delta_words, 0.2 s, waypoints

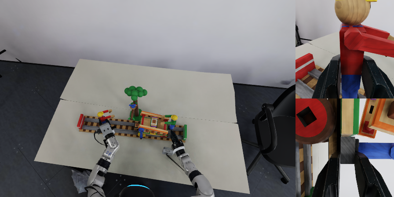R 151 1000 340, -33 2 94, -1 -100 1, 16. L -239 956 406, -46 -1 89, 89 0 46, 22. Camera 1073, 1 87 49, 100 -1 0

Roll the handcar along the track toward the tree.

R right 8 down 1 near 1 tipnear 1 cw 2 close 2 L right 1 up 23 near 2 tipaway 0 close 6
